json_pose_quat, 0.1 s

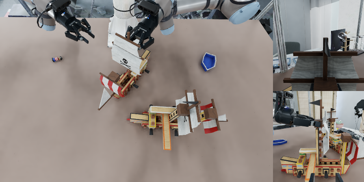R 277 -183 225, 55 76 -34, 81 -58 0, 43. L 404 24 282, 78 -58 -23, -60 -80 0, 41. Camera 803 7 704, -42 7 -91, 6 100 5
{"right": {"position": [0.277, -0.183, 0.225], "rotation": [0.262, -0.728, -0.375, -0.510], "gripper": 0.043}, "left": {"position": [0.404, 0.024, 0.282], "rotation": [0.195, 0.746, -0.247, 0.587], "gripper": 0.041}}

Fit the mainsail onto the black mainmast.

{"left": {"position": [0.403, 0.023, 0.280], "gripper": 0.001}}
